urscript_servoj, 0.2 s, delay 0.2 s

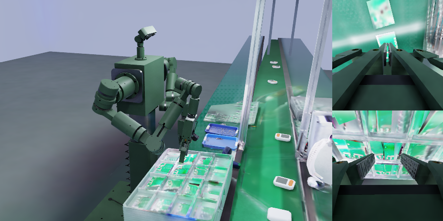R joints 156 -83 54 93 68 -141 -116, 413 -331 186, -15 -1 -99, 6 -100 0, 64. L joints -101 -129 159 -80 3 120 -61, 324 -12 43, 1 0 -100, -20 -98 0, 4. Torso joints 188. Base. Head 0 51. Camera 778 -1585 901, -32 88 -34, 94 34 0
servoj([2.7181, -1.4520, 0.9465, 1.6166, 1.1931, -2.4669, -2.0231]) # right
rq_move(64) # right
servoj([-1.7619, -2.2469, 2.7834, -1.3997, 0.0483, 2.0921, -1.0680]) # left
rq_move(244) # left
set_torso([0.188])
set_base([0.000, 0.000, 0.0000])
set_head([0.0005, 0.8975])

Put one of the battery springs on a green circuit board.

rq_move(66) # right
servoj([-1.7428, -2.2155, 2.7898, -1.3788, 0.0528, 2.0385, -1.0635]) # left
rq_move(199) # left
